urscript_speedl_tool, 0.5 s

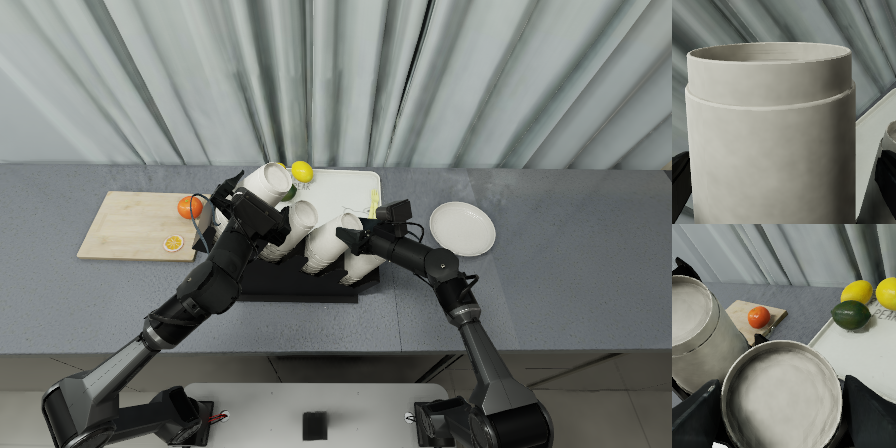R 49 629 417, -74 30 60, 67 42 62, 62. L -125 520 415, 19 19 96, 73 63 -27, 97. Camera 883, 2 83 56, 100 -3 0

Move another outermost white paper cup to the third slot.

speedl(in_tool([0.001, 0.002, -0.001, 0.00, 0.00, 0.00]), a=5) # right
rq_move(130) # right
speedl(in_tool([-0.001, 0.002, 0.002, 0.00, 0.00, -0.01]), a=5) # left
rq_move(23) # left
